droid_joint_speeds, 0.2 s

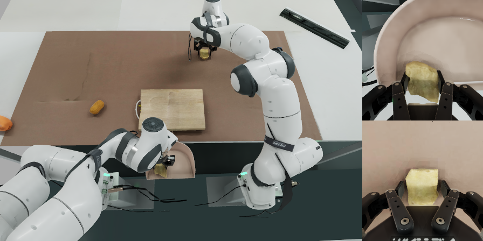R joints 21 47 -8 -68 6 115 18, 723 -182 12, 0 -1 -100, -7 -100 1, 71. L joints -17 -50 -71 -159 -64 113 -33, 31 73 6, -19 0 -98, 0 -100 0, 54. Camera -168 -1 920, 43 -3 -90, -2 -100 2

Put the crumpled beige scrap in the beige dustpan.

[0.00, 0.00, 0.00, 0.00, 0.00, 0.01, 0.00, 0.68, -0.03, -0.04, 0.03, 0.00, 0.03, -0.03, -0.02, 0.21]
